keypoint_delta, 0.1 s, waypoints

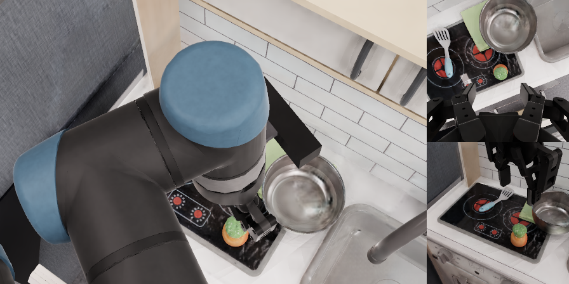R 23 622 205, 8 100 5, 56 0 -83, 62. Camera 771, 0 91 41, 100 0 0

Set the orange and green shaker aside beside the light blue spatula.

R508557495494500502505500499
